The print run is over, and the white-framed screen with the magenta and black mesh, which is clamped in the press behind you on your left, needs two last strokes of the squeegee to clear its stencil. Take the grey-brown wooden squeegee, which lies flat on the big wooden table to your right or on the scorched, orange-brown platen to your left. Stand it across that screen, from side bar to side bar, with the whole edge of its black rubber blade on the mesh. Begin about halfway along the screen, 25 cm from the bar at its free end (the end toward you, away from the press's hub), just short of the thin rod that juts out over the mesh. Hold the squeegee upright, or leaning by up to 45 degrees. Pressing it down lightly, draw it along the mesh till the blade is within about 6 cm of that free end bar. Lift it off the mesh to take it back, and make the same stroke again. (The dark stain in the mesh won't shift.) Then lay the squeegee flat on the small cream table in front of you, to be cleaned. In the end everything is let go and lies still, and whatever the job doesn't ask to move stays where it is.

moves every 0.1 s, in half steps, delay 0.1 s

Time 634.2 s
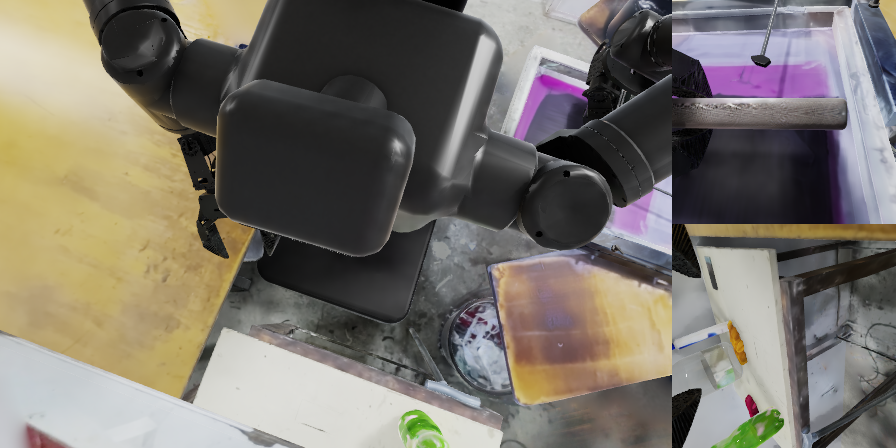C578 R459708273524558422593465502094e414616385 L655726342552583479424556532022e617594324

L516520490
L506516501
L504512501
L500508502
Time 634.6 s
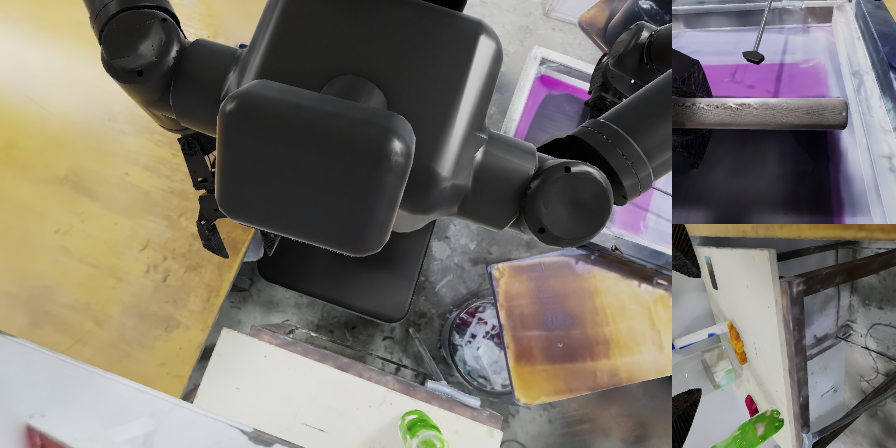C578 R459708273524558422593465502094e414616385 L657729341553582478425558531022e617597326

L494508501
L484508504
L477508507
L464506513
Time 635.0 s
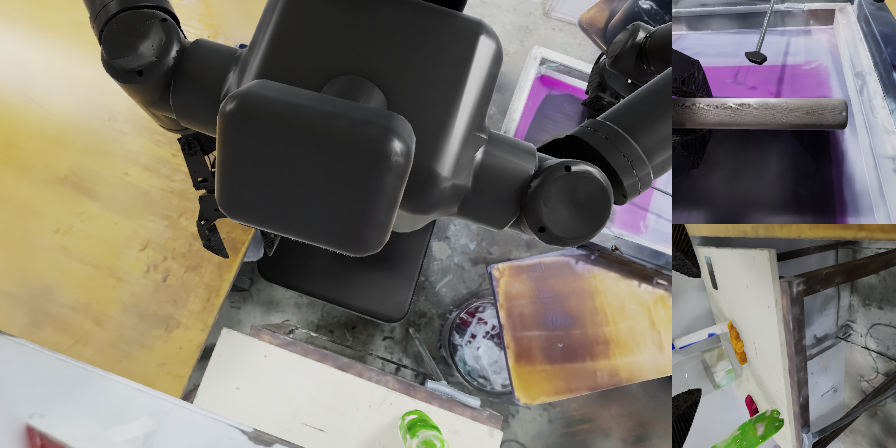C578 R459708273524558422593465502094e414616385 L657730342555581478425559531022e616597327

L455506517
L445506519
L441506520
L435506521
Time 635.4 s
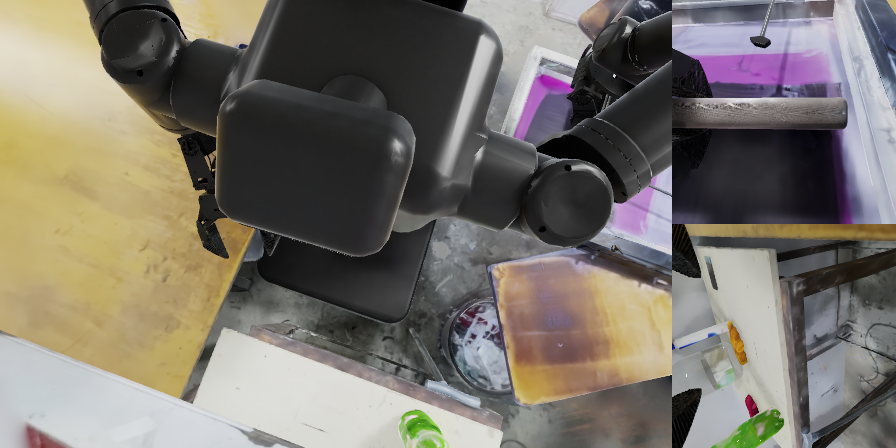C578 R459708273524558422593465502094e414616385 L648729346554581478425559532022e614597330

L433506522
L431508522e470498532
L429506523e469498534
L427506523
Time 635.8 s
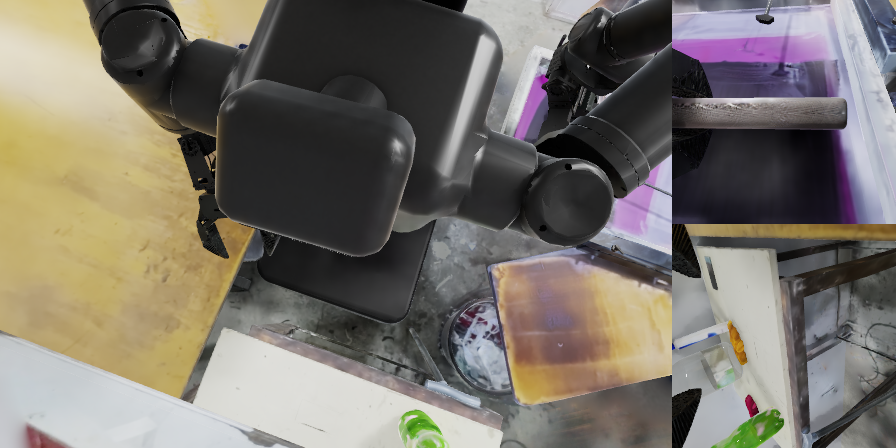C578 R459708273524558422593465502094e414616385 L637729351554581478426559532022e610598334

L429508521
L431508522
L433508522
L435508519
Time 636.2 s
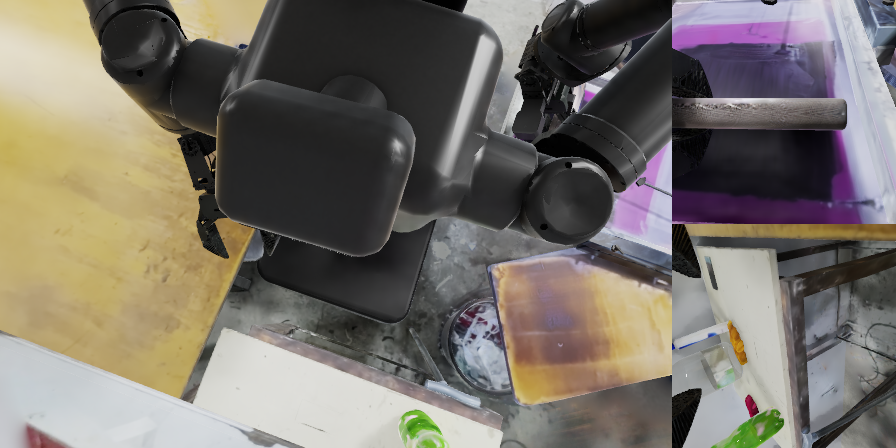C578 R459708273524558422593465502094e414616385 L625729355555581478426559532022e605598339

L436508517
L455508511
L461506509
L461508507
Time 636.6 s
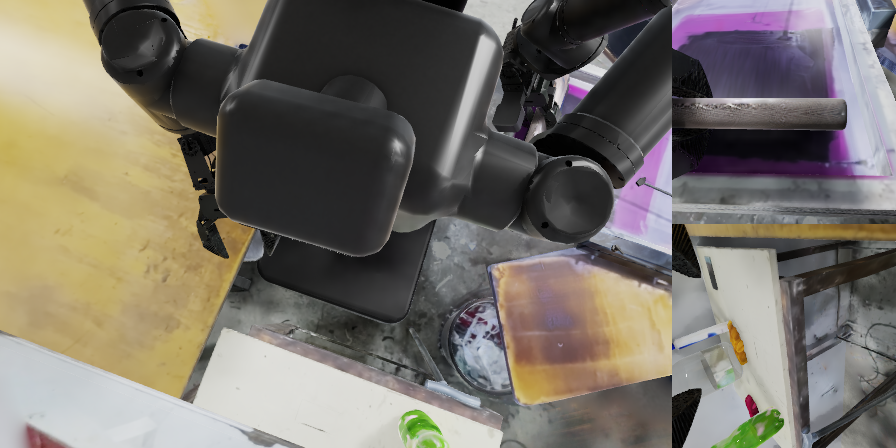C578 R459708273524558422593465502094e414616385 L618729358555581478426559532022e601599342

L463508507
L468508505
L470506505e508514498
L470506505e509514496
